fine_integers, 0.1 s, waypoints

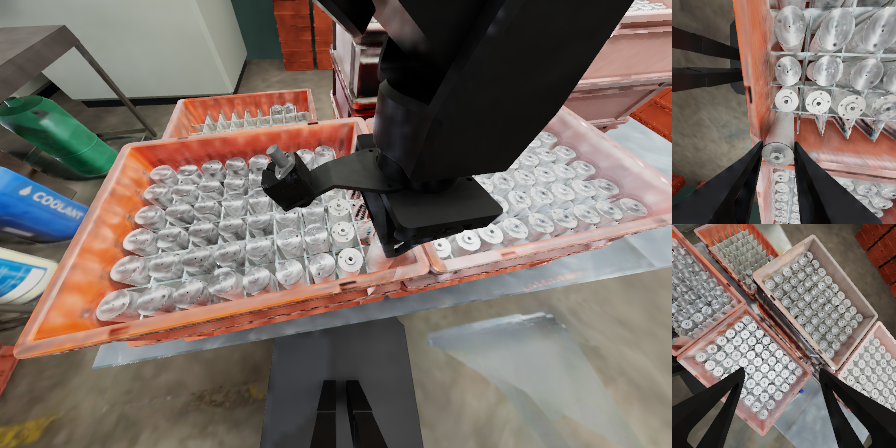R 532 -253 527, 45 33 -83, 81 -55 22, 84. L 309 -33 259, -13 1 -99, 97 19 -13, 35. Base. Camera 218 25 444, 50 0 -87, 0 -100 0
53171,-25295,52721,-25559,-14611,-8917,8382,30884,-3337,25866,-19342,-23362,1233,3471,0,0,0

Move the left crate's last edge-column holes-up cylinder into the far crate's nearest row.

53195,-25332,52616,-25637,-14489,-8933,8496,31056,-3430,28421,-19564,-23599,1189,1898,-91,-39,3
